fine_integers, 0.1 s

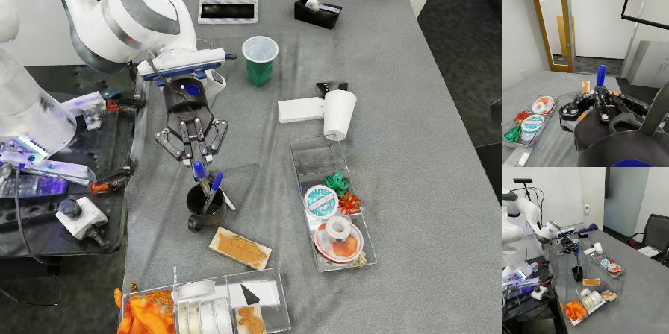R 402 -231 256, 16 -96 -21, -99 -17 1, 13. Camera 464 -479 752, 4 45 -89, 100 -8 1
40212,-23132,25643,15059,-12538,12047,1309

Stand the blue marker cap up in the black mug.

39380,-22473,24615,15079,-12541,12043,10
